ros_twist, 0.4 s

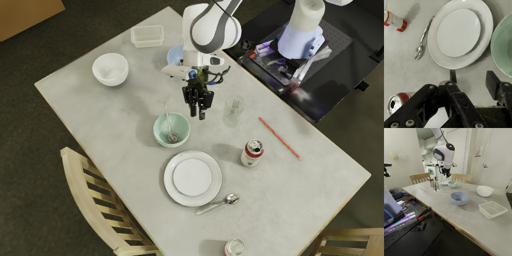R 599 33 166, 42 52 -74, 9 -84 -54, 42. Camera 933 394 994, -31 -36 -88, -76 65 0

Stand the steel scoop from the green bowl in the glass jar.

twist: {linear: {x: 0.041, y: -0.144, z: 0.053}, angular: {x: -0.58, y: -0.33, z: 1.01}}
gripper: {position: 0.042}
